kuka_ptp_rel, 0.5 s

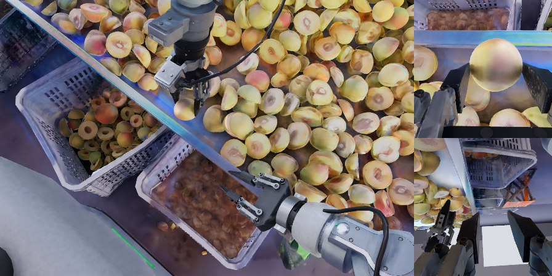R joints -70 -23 24 124 -107 -6 53, 284 -117 555, -5 84 -54, -100 -5 1, 31. L joints 123 60 -86 -94 -36 -40 74, 368 61 496, -34 -15 -93, -5 99 -14, 53. Camera 169 -163 1160, 24 20 -95, 63 -78 -1

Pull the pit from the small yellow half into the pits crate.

R: PTP_REL {A1 -16.03, A2 0.11, A3 13.38, A4 -5.79, A5 4.78, A6 -6.80, A7 2.02}
R: GRIP(31.1)
L: PTP_REL {A1 -0.09, A2 -7.60, A3 1.67, A4 3.95, A5 -16.86, A6 -0.46, A7 5.00}
L: GRIP(50.5)
